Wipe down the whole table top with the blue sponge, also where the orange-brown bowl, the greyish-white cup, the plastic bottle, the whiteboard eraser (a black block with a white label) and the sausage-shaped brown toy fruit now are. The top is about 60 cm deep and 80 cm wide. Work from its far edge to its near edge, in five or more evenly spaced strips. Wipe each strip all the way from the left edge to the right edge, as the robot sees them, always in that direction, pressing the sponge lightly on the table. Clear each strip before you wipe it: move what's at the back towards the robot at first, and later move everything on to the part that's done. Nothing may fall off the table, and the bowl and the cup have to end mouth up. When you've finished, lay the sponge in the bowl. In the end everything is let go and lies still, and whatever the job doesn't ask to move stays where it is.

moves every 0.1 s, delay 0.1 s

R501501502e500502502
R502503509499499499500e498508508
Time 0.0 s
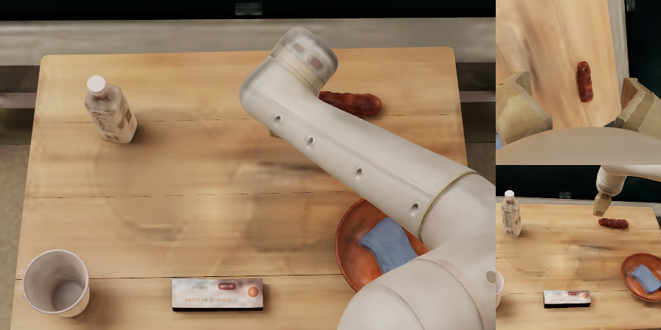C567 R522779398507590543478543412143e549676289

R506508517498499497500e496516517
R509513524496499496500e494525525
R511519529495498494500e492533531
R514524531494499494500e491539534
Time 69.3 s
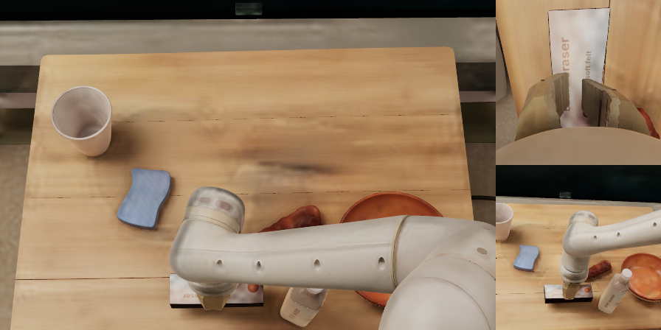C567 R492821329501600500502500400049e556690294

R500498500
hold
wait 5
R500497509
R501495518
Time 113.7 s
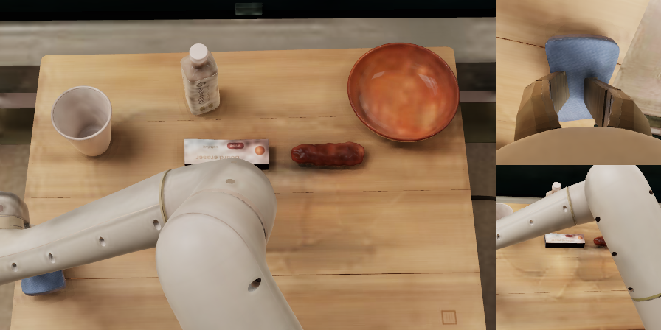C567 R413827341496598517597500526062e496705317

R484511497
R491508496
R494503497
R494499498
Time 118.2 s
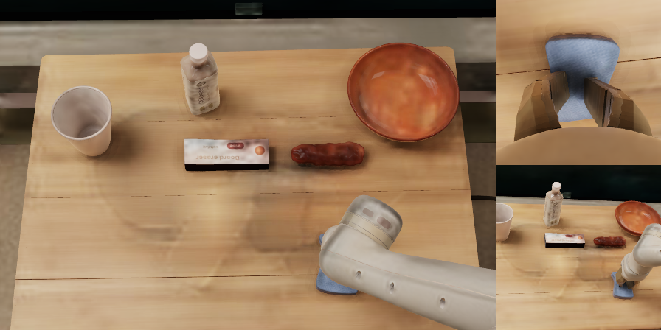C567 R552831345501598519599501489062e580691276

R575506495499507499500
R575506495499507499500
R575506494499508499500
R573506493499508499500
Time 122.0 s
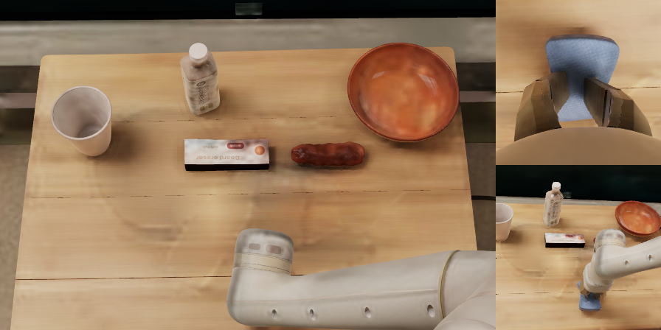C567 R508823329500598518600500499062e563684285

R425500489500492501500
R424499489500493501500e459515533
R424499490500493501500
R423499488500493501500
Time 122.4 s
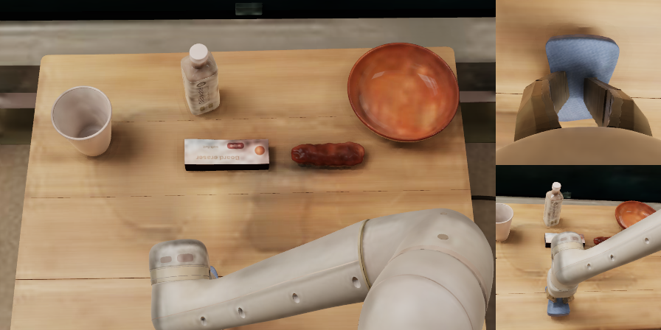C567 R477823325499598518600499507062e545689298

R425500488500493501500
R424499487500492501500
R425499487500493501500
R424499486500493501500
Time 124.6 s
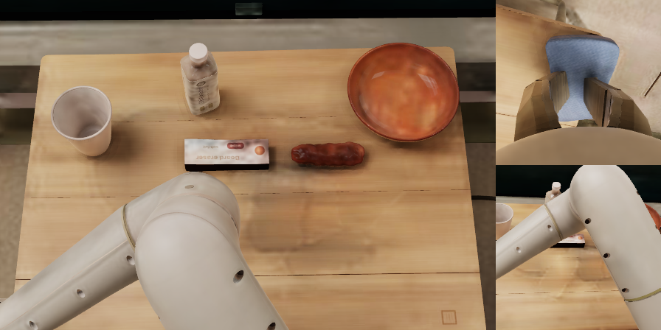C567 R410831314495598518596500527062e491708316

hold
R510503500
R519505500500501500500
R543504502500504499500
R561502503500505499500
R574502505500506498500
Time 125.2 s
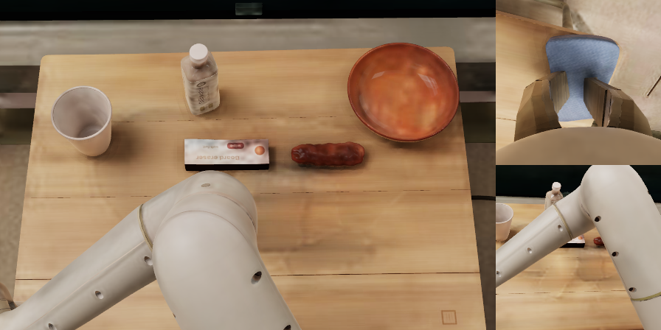C567 R421831314494598518597502524062e500705315

R576503505500507498500
R576503505500506498500
R577502504500506498500
R578503504500507498500
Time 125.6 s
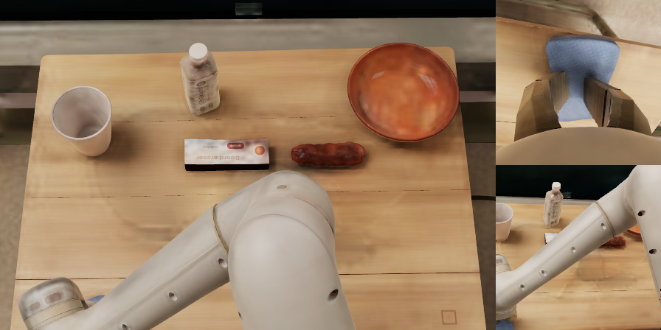C567 R447831314495598518598502518062e520700312

R577503504500507498500
R578503503500507498500
R579503503500507498500
R580503502499507498500
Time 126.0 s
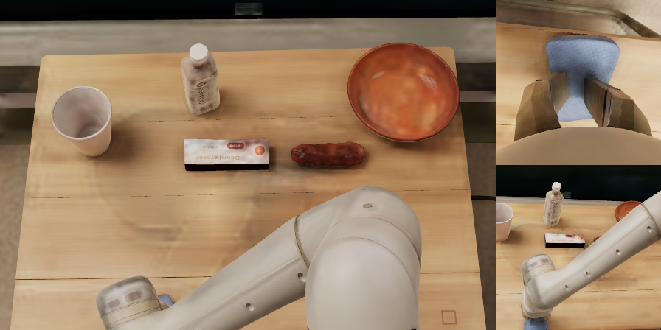C567 R469831315495598518599503511062e538695305

R581503502499507497500
R581503501500507497500
R580503500500507498500
R581503500499508498500
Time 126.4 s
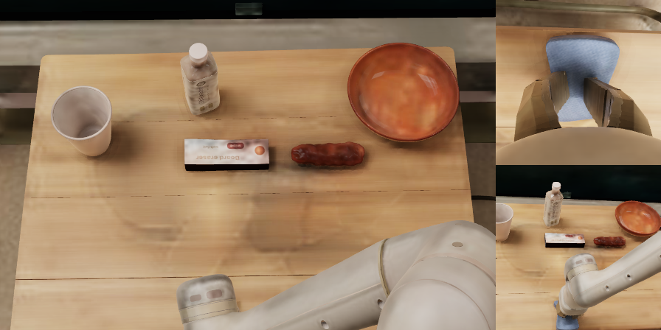C567 R495831316496598519600503505062e556689292

R582503499499508497500
R581503497499508497500
R581503496499508497500
R581503496499508498500
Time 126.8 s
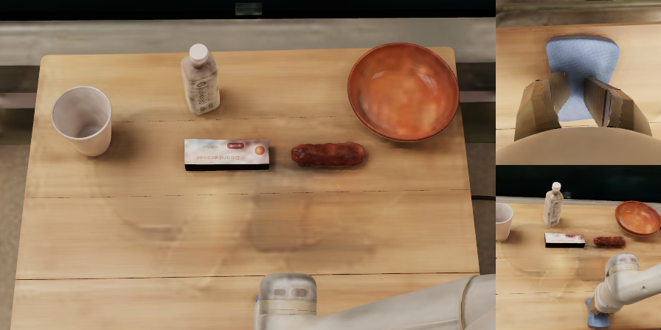C567 R525832318498598519600502497062e571684277

R580503496499508498500e529495463
R581503496499509497500
R579503495499509498500
R576503495499508499500
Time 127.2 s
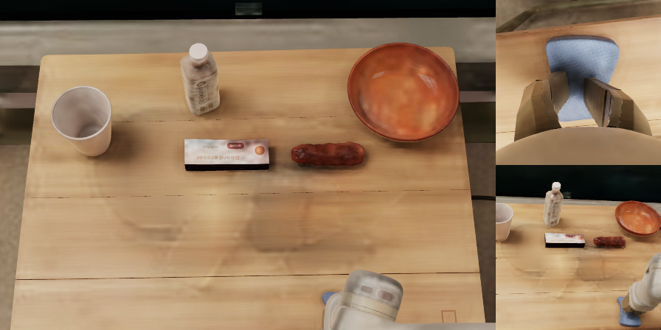C567 R549832318500598519599502490062e580682266

R578503494499508498500
R577503494498508498500
R573503494498508499500
R572503494499508499500
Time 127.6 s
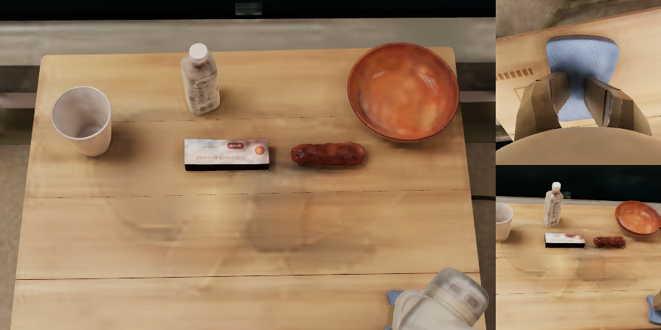C567 R579831319503598518598501482062e586682257

R571504494499507500500
R555502493499506500500
R540501493499505499500
R520501494
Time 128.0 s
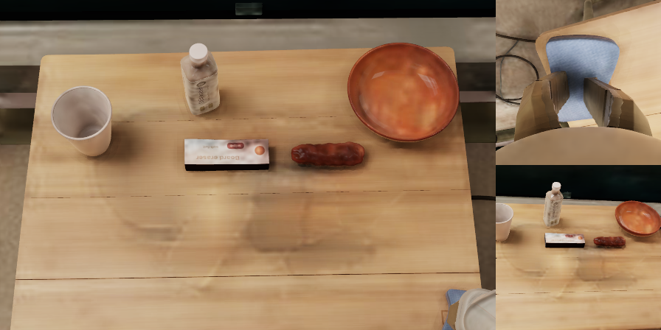C567 R600831318504598518597500475062e591684252

R508501496
R502501496
R502500497
R502500497
R502500497
R502500498
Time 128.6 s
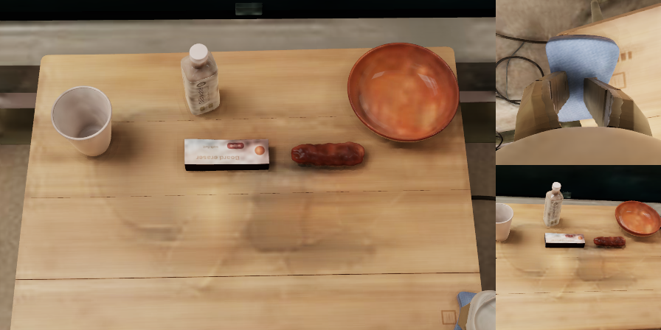C567 R602832318505598517597500474062e592684251

hold
hold
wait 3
R499492503
R498483506
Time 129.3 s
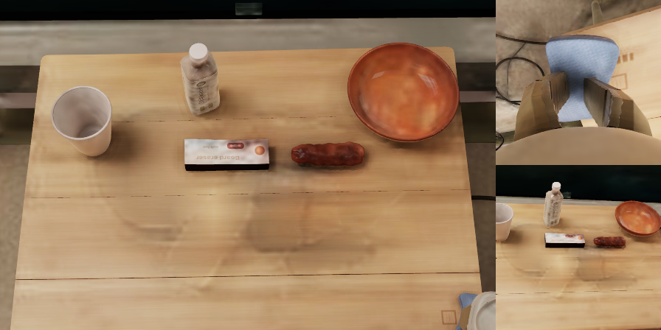C567 R602831317505599516597500474062e591684251

R493475528502501500500
R488473549503501500500
R481480565504500500500
R479487569504500499500
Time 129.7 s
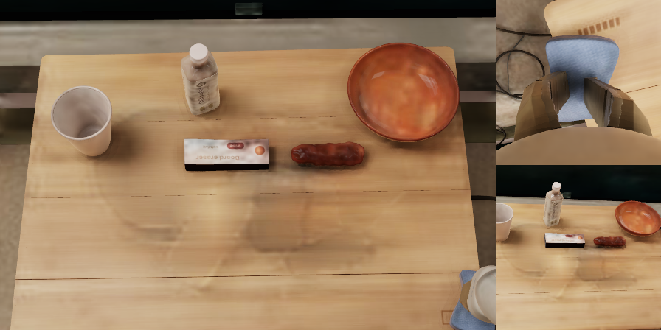C567 R600822332505598519596500472062e588683256

R478492568
R478493568502500500500
R477493569503500500500
R478493568
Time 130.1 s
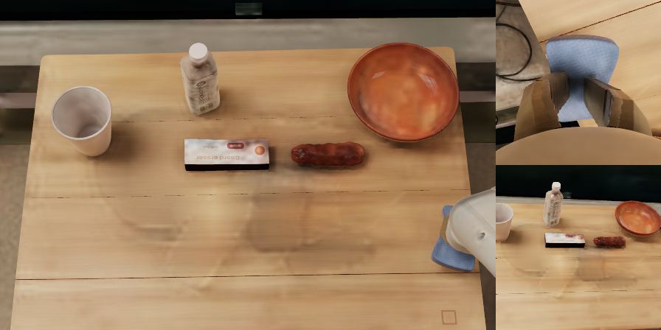C567 R593818358507597522595500470062e583688271

R477493568502500499500
R478494568503500499500
R477494567503500499500
R477494567502500499500
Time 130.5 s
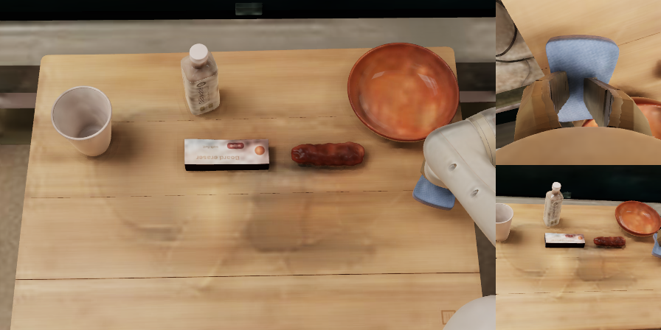C567 R587814385509596525595500469062e575697287

R476495567502500500500
R476495568503500500500
R478501564
R477506562502500499500
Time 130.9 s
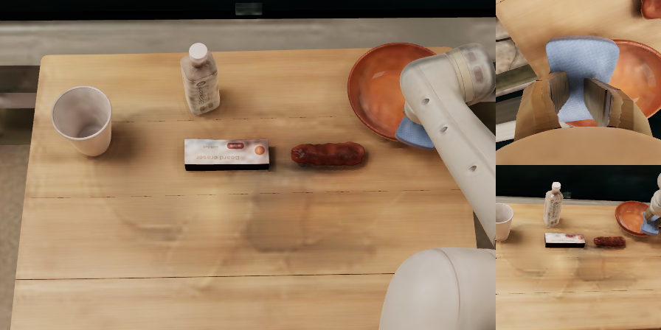C567 R582811408509596528595501467062e567708300

R482523543
R486536524
R494537508
R496530503
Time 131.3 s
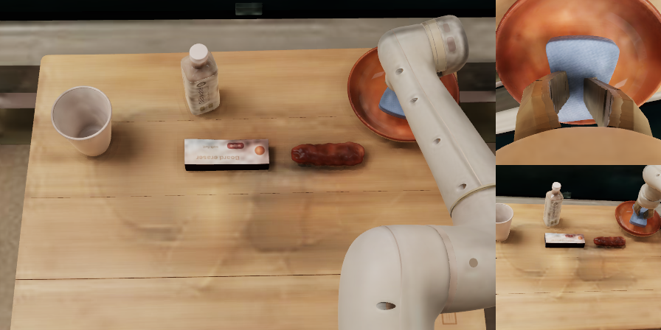C567 R577821423510595529594500467062e559725312

R497519502
R497512502
R497505503501500500531
R497502502501500500531
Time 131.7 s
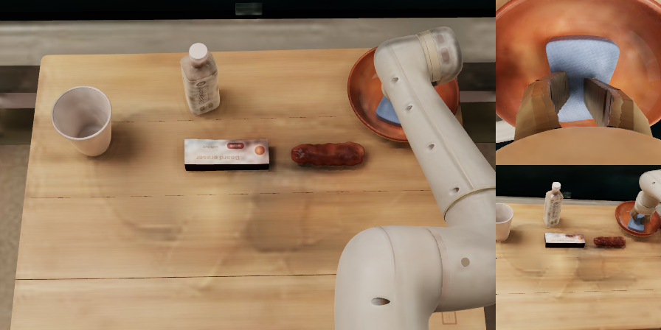C567 R577826423510595529594500467066e559729313

R497500501500500500521
R497500501
R497499502
R496500502
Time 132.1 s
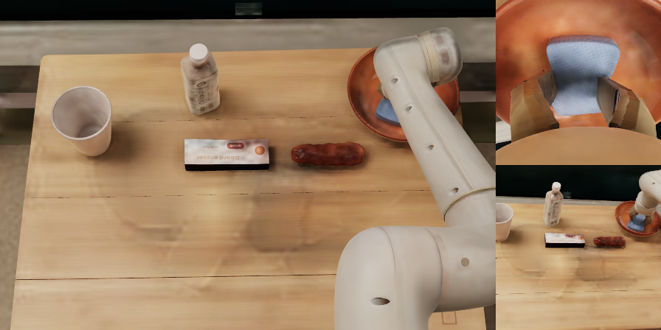C567 R577826423510595529594500467092e559729313

R497500501
R498500501
hold
hold
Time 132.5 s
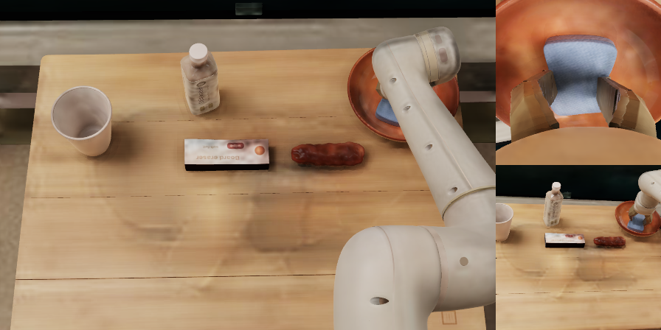C567 R576826423510595529594500467092e558728313

hold
R499491499
R500483499
R500463492
R501449485
R505438476
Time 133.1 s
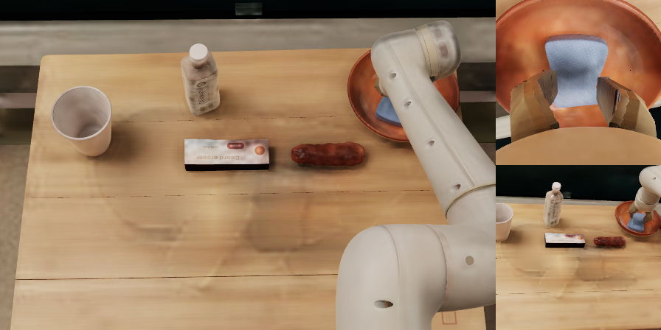C567 R575816420510595528595500467092e560719309

R506438468
R506443463
R506447462
R505462471
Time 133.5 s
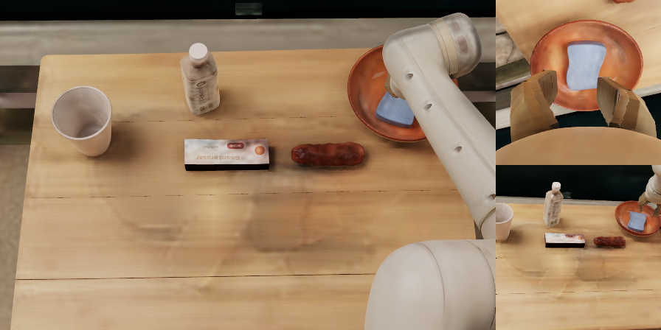C567 R575796406510595528594500467092e564699298

R505473480
R503488490
R503494496
R502498499
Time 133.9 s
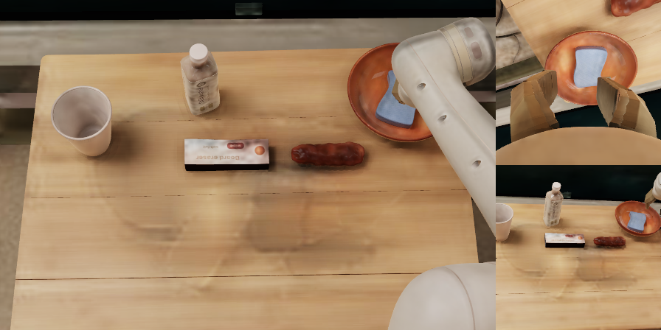C567 R576789401510595529594500467092e567691291

R502499499
R502499499
R502499499
R502499500
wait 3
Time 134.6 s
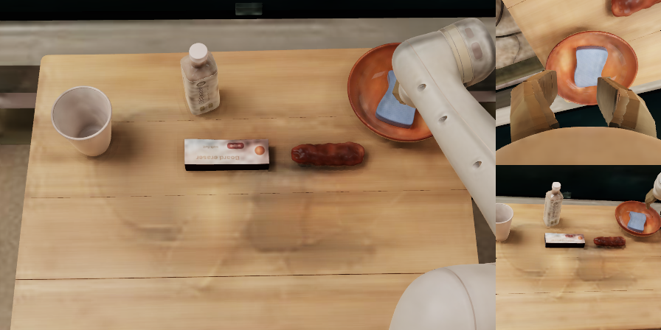C567 R576789401510595529594500467092e567691291

hold
hold
hold
hold
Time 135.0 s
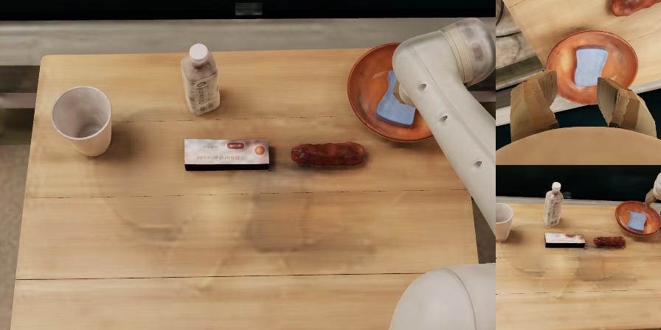C567 R576789401510595529594500467092e567691291

hold
hold
hold
hold
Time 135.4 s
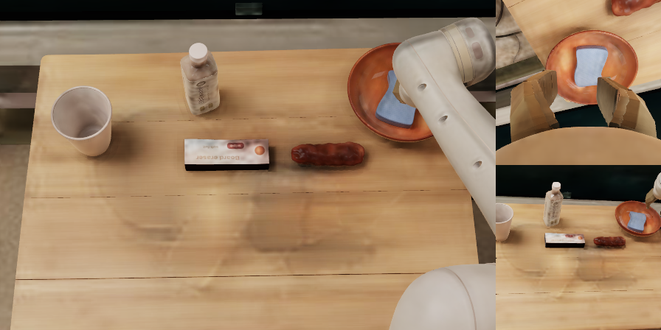C567 R576789401510595529594500467092e567691291

hold
hold
hold
hold
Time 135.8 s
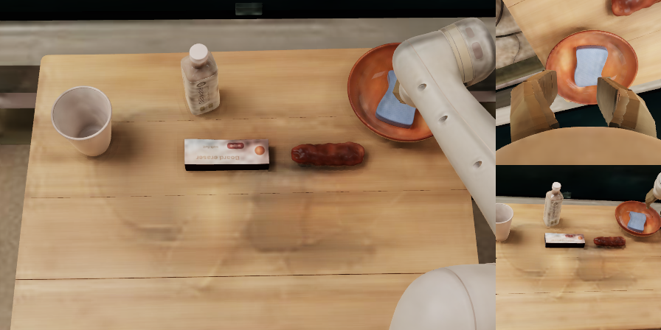C567 R576789401510595529594500467092e567691291

done
